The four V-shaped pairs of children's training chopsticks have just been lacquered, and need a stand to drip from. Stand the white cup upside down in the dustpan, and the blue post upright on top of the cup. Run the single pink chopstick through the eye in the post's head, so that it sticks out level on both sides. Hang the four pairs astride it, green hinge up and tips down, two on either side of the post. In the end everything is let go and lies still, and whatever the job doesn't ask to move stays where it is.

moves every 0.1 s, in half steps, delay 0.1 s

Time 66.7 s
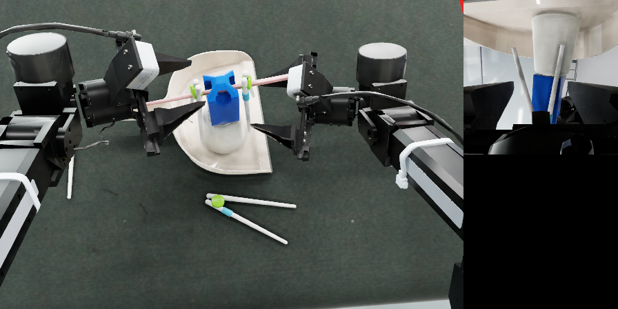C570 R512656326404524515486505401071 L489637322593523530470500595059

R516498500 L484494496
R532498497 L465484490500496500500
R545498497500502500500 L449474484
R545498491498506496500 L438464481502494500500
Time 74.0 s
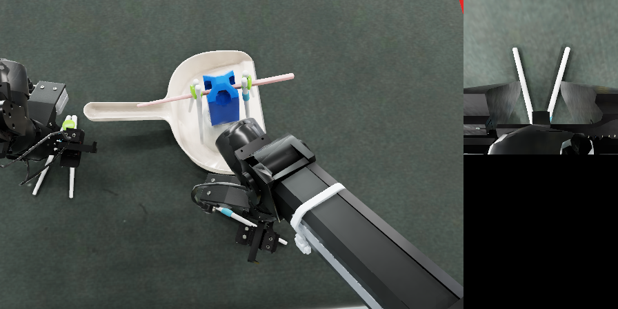C570 R517675285504600500471501404053 L426679307504598517401502511042

R502472498500502502490 L501464492502498498490
R500456498502502504490 L505444489506498497490
R500452496507504511490 L512430479517496492490
R499458492510504517490 L519428470526494487490
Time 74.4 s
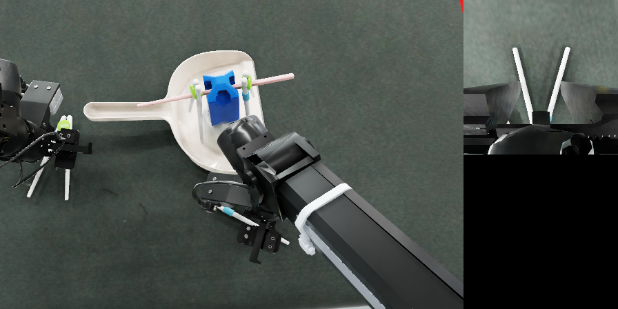C570 R518670284502600501470502405053 L427671303505598520401503510042

R499474494508504515490 L516450484521494488490
R496482496512506519490 L516450486526494487490
R499484492516506524490 L524450468530494483490
R496482496514506522490 L521450476528496485490
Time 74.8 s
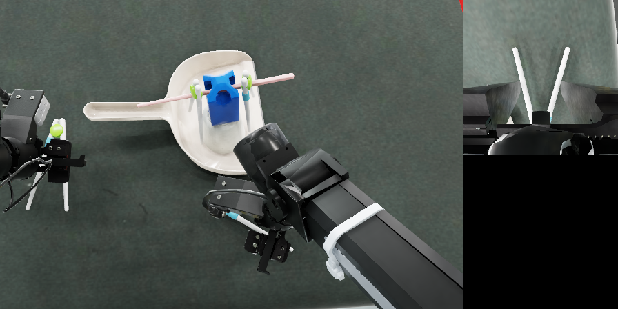C570 R520668281493600507466504406053 L431664296512594533401511506042

R494478499517506526490 L519444490534496486490
R497480494519506530490 L524446482538498482490
R499478494520506534490 L528442487543500478490
R496474498524506535490 L526440501545500477490
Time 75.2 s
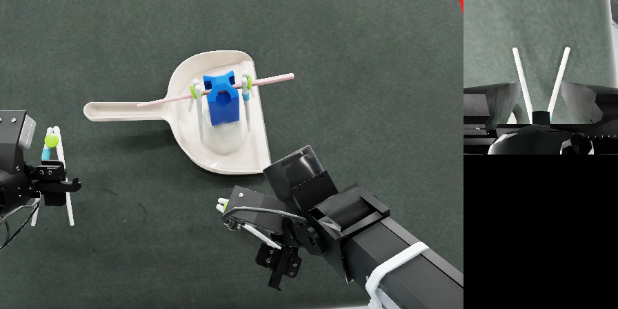C570 R522667278478596516461507408053 L435657292520583551402520507042

R495472506522508537490 L527444507545502479490
R495470513522508537490 L527446507545504479490
R497468524520508536490 L527446513545508479490
R499466528518508538490 L527448515544510481490
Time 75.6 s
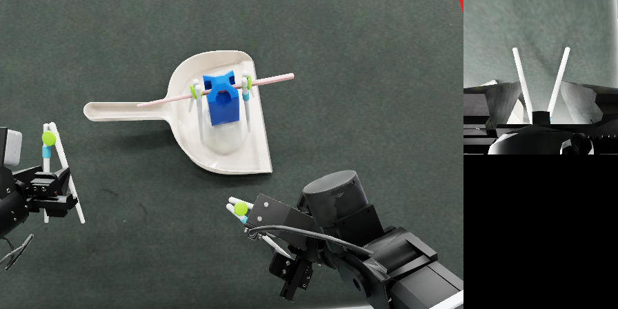C570 R524666277461588529454509411053 L440651293531565569406530514042

R501464532518508538490 L528450517546514483490
R501464532520506538490 L528448519546516483490
R500460540520504538490 L528448521546518485490
R501458546520502538490 L528452521544520487490
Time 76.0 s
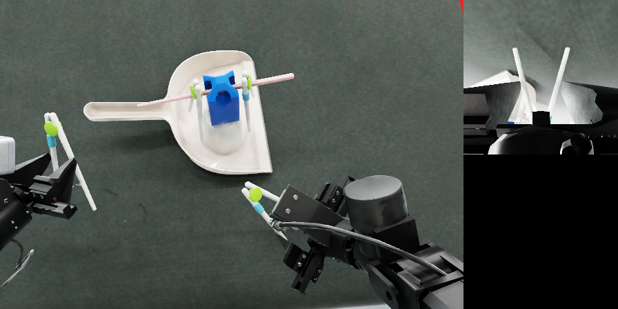C570 R526664282446574539448506415053 L445646297543542580411536529042

R504460553520500536490 L528456521541524488490
R506464553518500536490 L528456519541526488490
R506460559518496536490 L528458519539528492490
R505456563518494536490 L528456521541528494490
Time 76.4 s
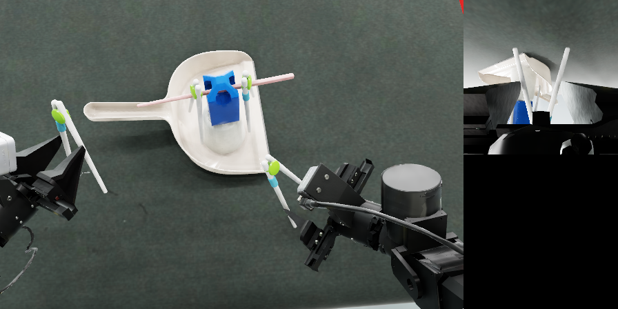C570 R528661292432557546445502416053 L450642302557519580420534549042

R506452571520490536490 L528458521539530496490
R508452573520486534490 L528460519536532498490
R505464545516490522490 L521470510524522501490
R503464543514488520490 L521474508522522502490
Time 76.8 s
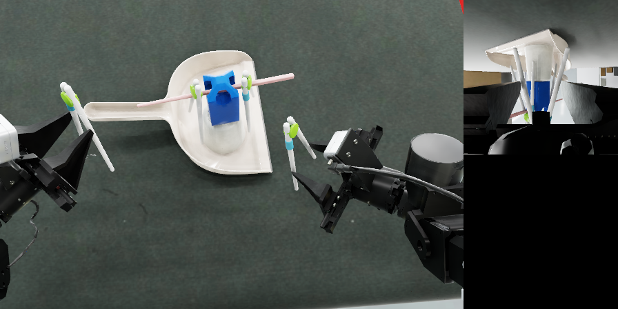C570 R531656304421539547448499414053 L453637308570503571430523568042

R504462557514482524490 L523474515524526505490
R509468549512486519490 L521482510520522502490
R511470547512484517490 L523482509520522504490
R504466553514480518490 L525480513519524506490
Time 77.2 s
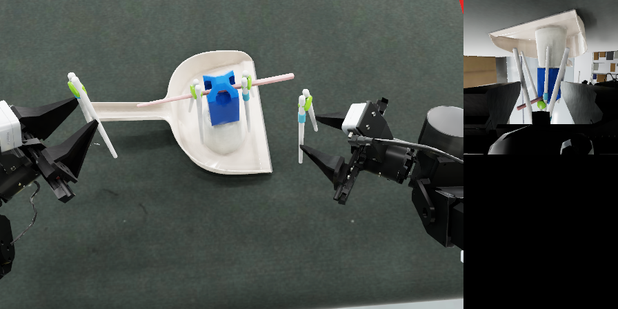C570 R531653315413526542456499410053 L456635312579495561440512579042

R505470543511484513490 L521482510515522506490
R506476537509484511490 L519494506511518505490
R500480536509482511490 L519502508511516505490
R501488532507484511490 L521504508510514505490
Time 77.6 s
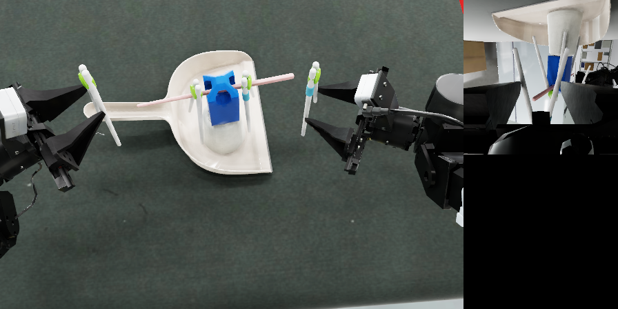C570 R533650324408516535465502406053 L459633315586493551449502586042

R500490518503490506490 L516500504506508503490
R495492511504494502490 L514506502
R493494509504494502490 L512512503502504500490
R491500509502494502490 L513514505
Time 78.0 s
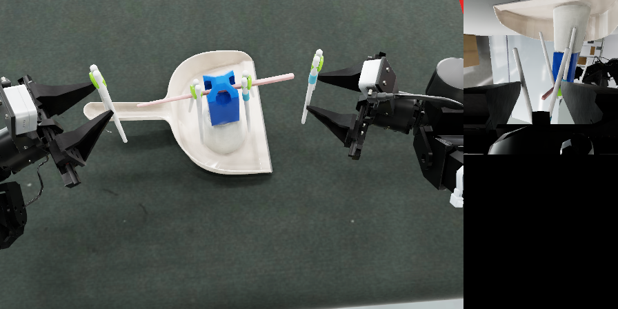C570 R533650328406513531469502405053 L461635317588493548452500588042

R489500507 L512510503
R489496505 L512506501
R490498503 L510508503
R490502503 L510510505
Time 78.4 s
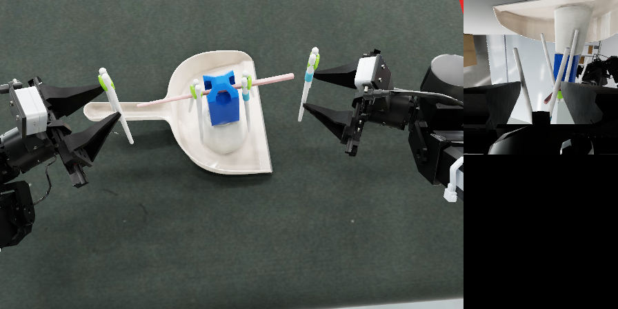C570 R531651329405513530470502404053 L463638317588493547453500588042

R490502503 L508506505
R494496503 L506500503
R498492504 L502496502
R498492504 L502496502
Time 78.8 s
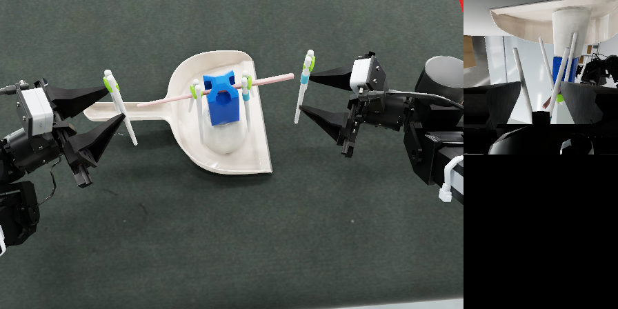C570 R530652329405513529471501404053 L463639317588493546454501589042

R498492504 L502496502
R498492504 L502496500
R498494502
hold
hold
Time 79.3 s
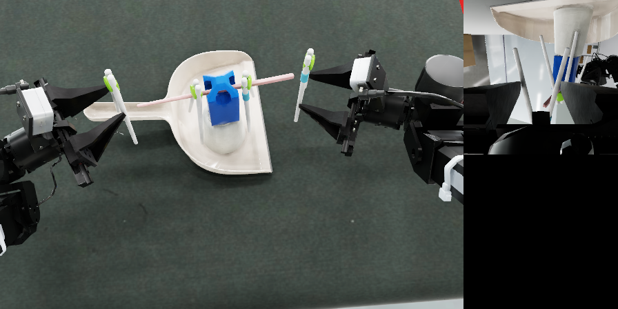C570 R530651329405512529471502404053 L464639318588493547453500588042

hold
R492484501502496500490 L516506502502502502490
R482470502502494500490 L530510501502504502490
R466470494500490500490 L546516505502508502490
R455474485498488500490 L549520507500508502490
R452486483500488500490 L547522509498506502490
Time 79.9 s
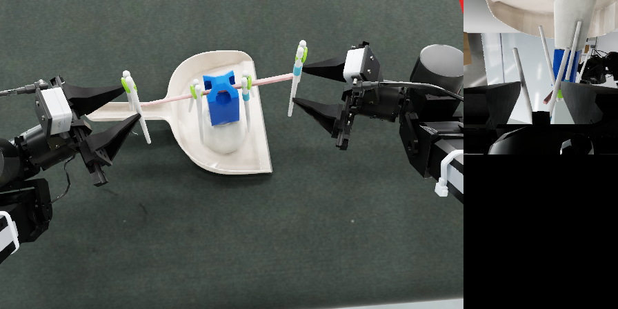C570 R525647329404512525475502403053 L471641318590493543457498590042

R455496485500488500490 L545518511498506500490
R463508488500490500490 L541518512498506500490
R471522489500492500490 L537520512498508500490
R485522492498494500490 L521514508
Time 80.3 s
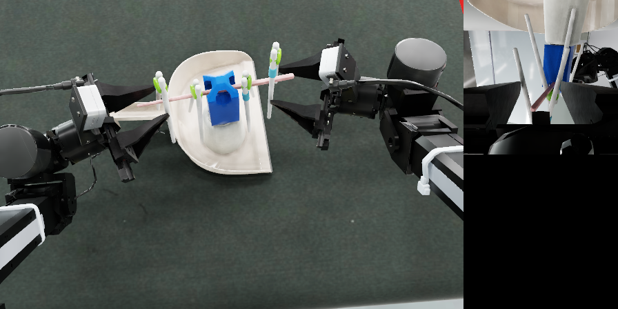C570 R517647327403512520480502402053 L480643320592493539461498592042

R489522495 L518518504
R492520497500496500490 L518520504498502500490
R492520495 L516518504
R494520495 L510516503498504500490
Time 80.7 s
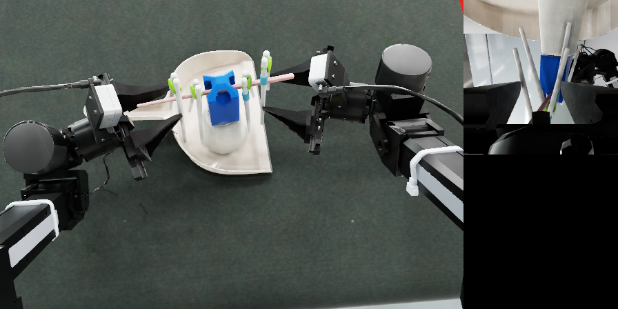C570 R515651327403513518482501402053 L483646321593494537463499593042

R496518496 L504516504
R496520496 L506520501
R498516498 L506516499
R498516498502496500490 L504514498
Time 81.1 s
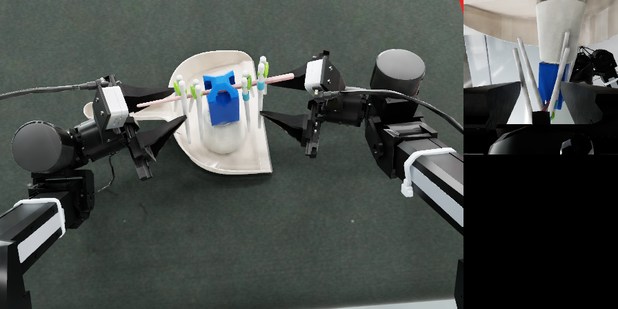C570 R515654327402513518482501402053 L484649321593494536463499593042

R500516498 L500516500
R500516496 L500516500
R500510496 L500510498
R500504496 L500504498
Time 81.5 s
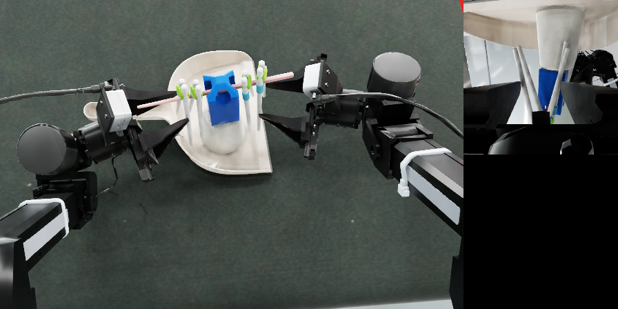C570 R514656327402513517483501402053 L484651321593494536463499593042

hold
R500502496 L500504500
R500502496
R500502496
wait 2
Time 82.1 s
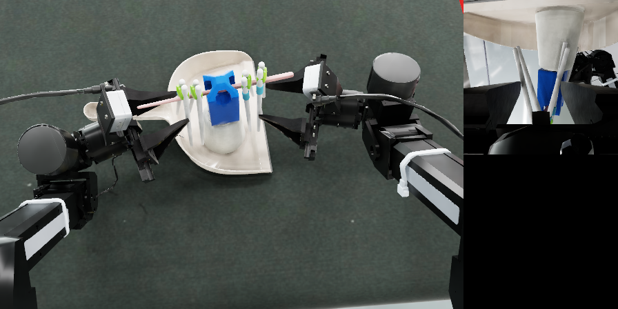C570 R514656327402512517484502401053 L484651321593494536463499593042

hold
hold
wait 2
R500502500500500500514 L500500500500500500514
R500502500500500500513 L500500500500500500513
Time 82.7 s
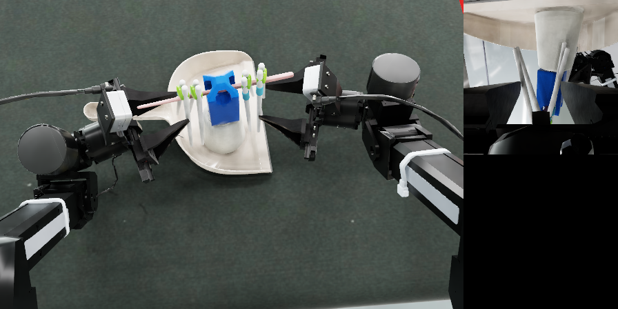C570 R514656327402512516484502401055 L484651321593494536464498593043

R500500500500500500509 L500500500500500500509
hold
hold
hold
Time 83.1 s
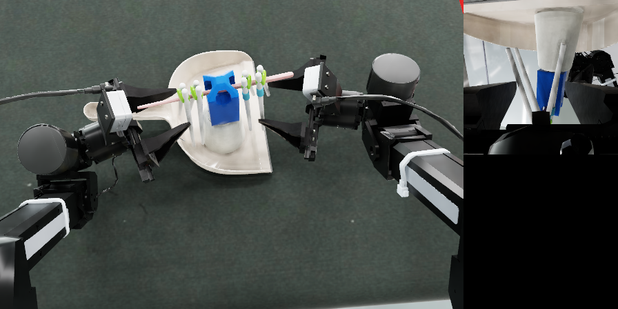C570 R514656327402512516484502401064 L484651321593494536464498593052

R508500499500502500500 L492498497
R516500498500504500500 L485496494500498500500
R533498494500510500500 L465490488500494500500
R545492491500514500500 L451482485500490500500
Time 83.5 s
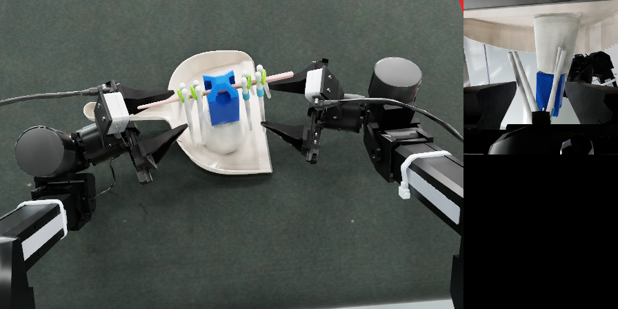C570 R517658325402513518482501402064 L482652320593494537463499593052

R559488492502518500500 L440474481502488500500
R563492491502520500500 L436472479502488500500
R564492485502520500500 L437474473502490500500
R558490484502518500500 L443476472502490500500
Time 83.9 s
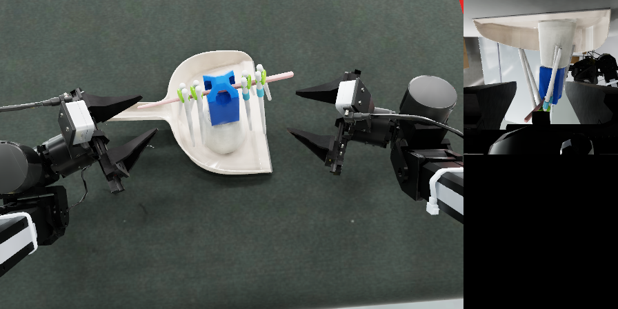C570 R529657322405512529471502404064 L469647316589494545455498589052

R540488488502512500500 L460482478500494500500
R530488487500510500500 L472484479500494500500
R524488484500508500500 L478488478
R524486486500508500500 L478488478502494500500
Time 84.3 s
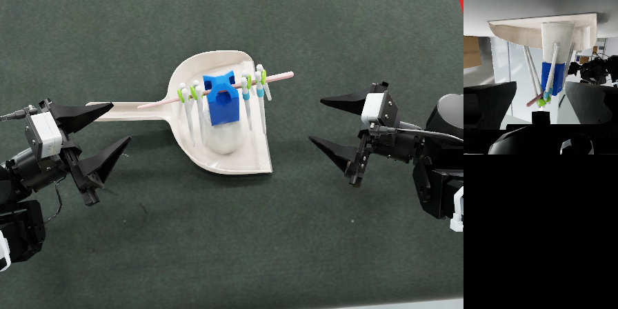C570 R536656318407512535465502406064 L463645312587494548451498587052

R521488488500508500500 L480488482
R517490490500506500500 L483488486500496500500
R511492495 L489490489
R509492495500504500500 L493492489500498500500
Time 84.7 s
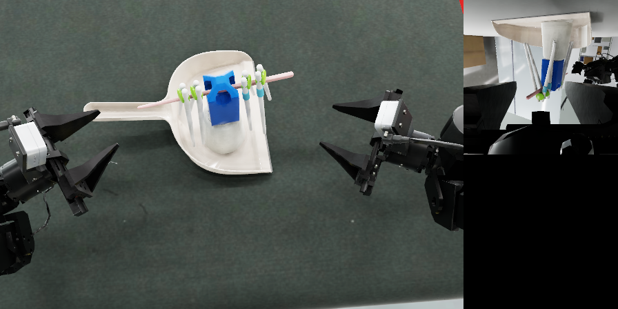C570 R540655316408512537463502407064 L459643309586494551449498586052

R509492493 L493494487
R511490493500506500500 L491492487500496500500
R511490491 L489492487
R507490495 L493492493
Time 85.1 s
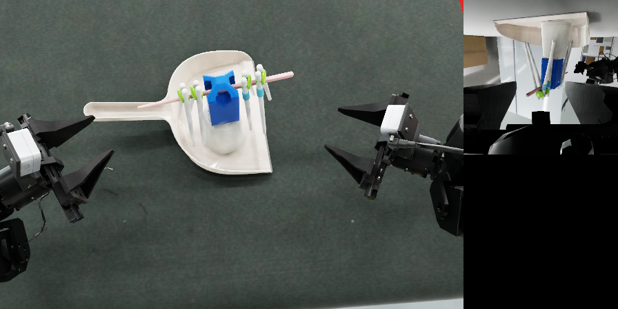C570 R541655314409512539461502408064 L458643307585494552448499585052

R502492500 L494494497
R500494502 L498494498
R500494502 L498494498
R500496502 L500496498
R500496502 L500496498
hold
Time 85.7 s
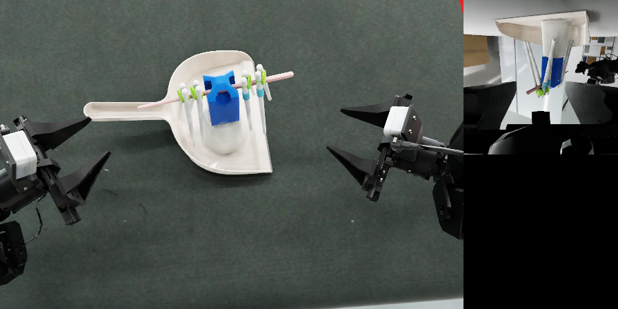C570 R542654314409512540460502408064 L457642306585494552447499585052

hold
hold
hold
hold
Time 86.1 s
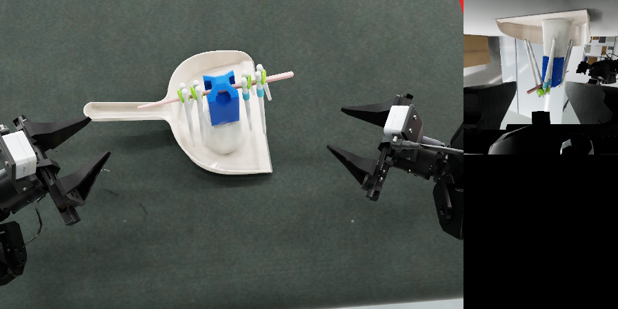C570 R542654314409512540460502408064 L457642306585494552447498585052

hold
hold
hold
hold
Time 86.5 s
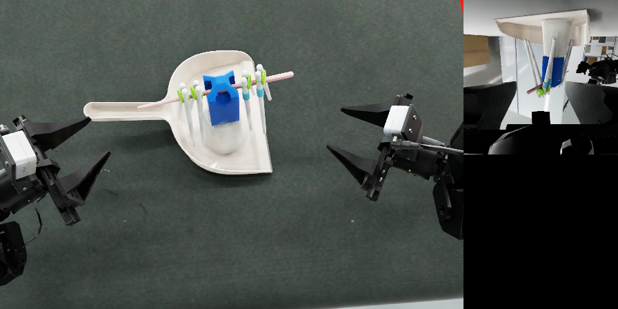C570 R542654314409512540460502408064 L457642306585494552447498585052

hold
hold
hold
hold
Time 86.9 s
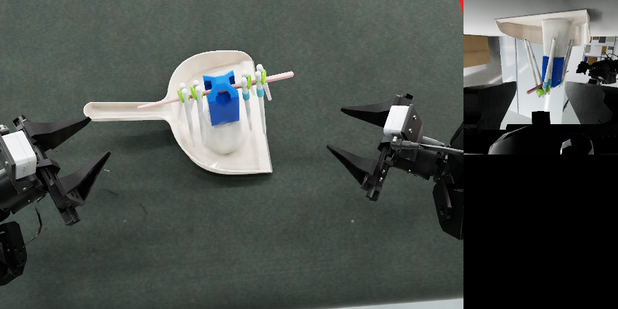C570 R542654314409512540460502408064 L457642306585494552447498585052

hold
hold
